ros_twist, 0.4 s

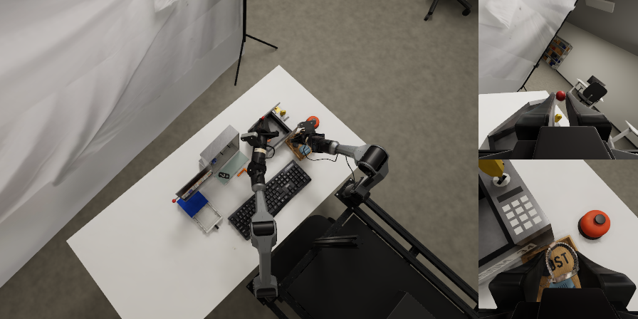R 362 -331 67, 43 -29 -85, -56 -83 0, 47. L 503 -171 261, 62 -79 -1, -62 -50 60, 17. Camera 189 252 1434, 21 -19 -96, -68 -73 -1

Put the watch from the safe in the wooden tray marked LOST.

right_twist: {linear: {x: 0.000, y: -0.001, z: -0.027}, angular: {x: 0.00, y: 0.00, z: 0.00}}
right_gripper: {position: 0.042}
left_twist: {linear: {x: 0.000, y: 0.000, z: 0.000}, angular: {x: 0.00, y: 0.00, z: 0.00}}
left_gripper: {position: 0.015}
